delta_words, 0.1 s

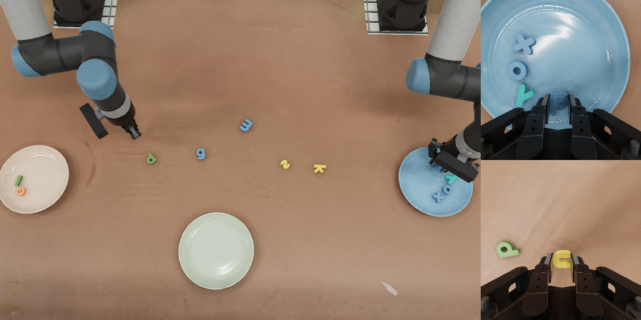R -320 1003 432, 0 100 0, -57 0 82, 21. L 534 1015 327, 1 100 -1, -81 1 59, 22. Camera 1055, -1 95 32, 100 2 0

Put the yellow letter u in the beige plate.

R close 21 L right 1 down 5 away 3 tipaway 1 open 12
